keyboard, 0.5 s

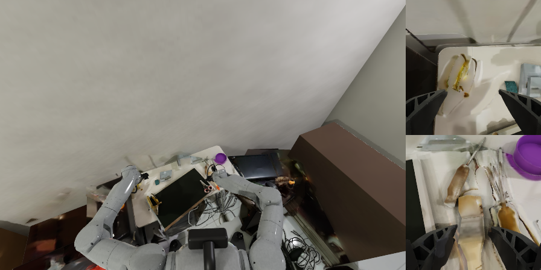R 74 1150 648, -16 84 51, 95 0 30, 49. L -442 1049 573, -16 90 40, 93 0 38, 72. Camera 1169, 0 72 69, 100 0 0

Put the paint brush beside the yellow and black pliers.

R> d1 f2 w1 x3
